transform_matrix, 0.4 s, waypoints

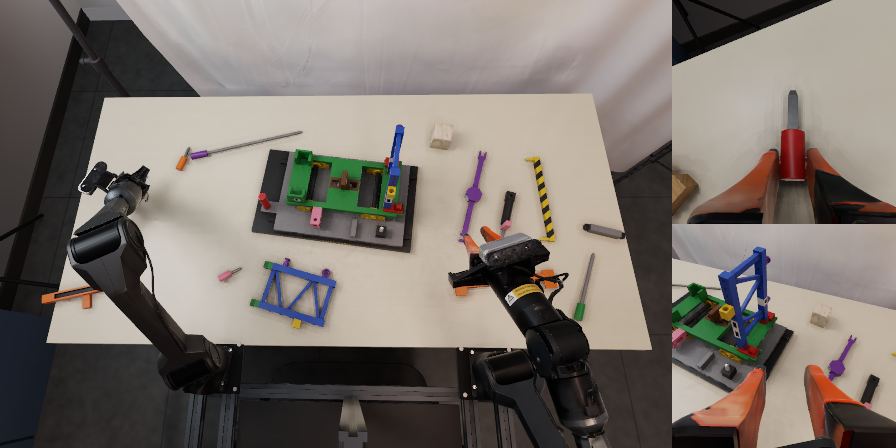R 219 -229 290, 83 24 -50, 29 -96 3, 30. L 413 583 19, 28 52 -81, 89 -45 2, 17. Camera 2 -3 980, 33 3 -94, 2 -100 -3
right matrix: 0.470 0.294 0.832 0.219 0.175 -0.955 0.238 -0.229 0.865 0.033 -0.500 0.290; gripper: 0.030
left matrix: 0.357 0.892 0.279 0.413 0.728 -0.452 0.515 0.583 0.586 0.019 -0.810 0.019; gripper: 0.017

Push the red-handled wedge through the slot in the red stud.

right matrix: 0.471 0.294 0.832 0.218 0.177 -0.955 0.238 -0.229 0.864 0.035 -0.502 0.289
left matrix: 0.355 0.893 0.277 0.423 0.728 -0.450 0.518 0.543 0.587 0.018 -0.809 0.069; gripper: 0.000
